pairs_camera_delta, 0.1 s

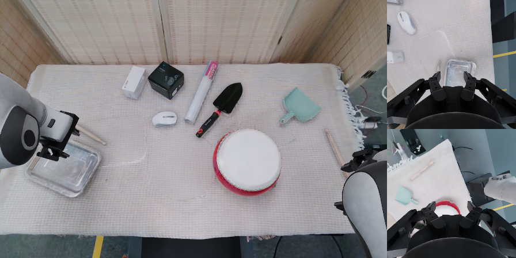R 358 139 547, 1 38 92, -39 85 -35, 85. L -377 45 697, 1 38 92, -25 89 -37, 62. Camera 869, -1 -38 -93

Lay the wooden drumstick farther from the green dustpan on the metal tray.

R: position x=+20 y=+10 z=-5 rotation rx=-0.1 ry=+2.3 rz=+3.3 | L: position x=-22 y=-23 z=+38 rotation rx=-0.5 ry=+1.5 rz=+3.8 grip=-1
